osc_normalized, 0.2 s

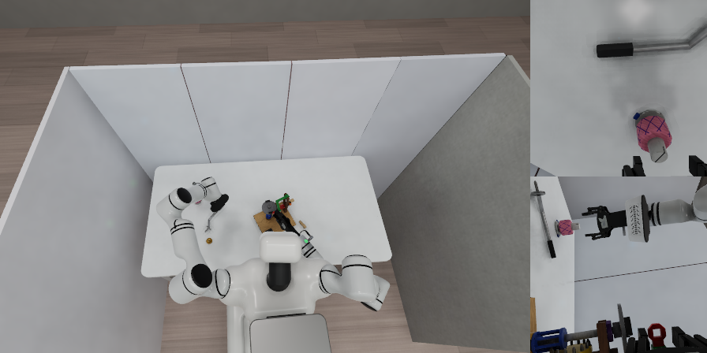R 321 -40 190, 80 59 4, 2 -10 99, 31. L 474 347 102, 34 37 -87, -73 69 0, 56. Camera -120 43 1356, 48 -3 -88, -4 -100 1

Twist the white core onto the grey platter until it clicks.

[0.000, 0.000, 0.000, 0.000, 0.000, 0.000, -0.04, 0.024, 0.021, -0.081, -0.001, -0.006, 0.001, -0.82]
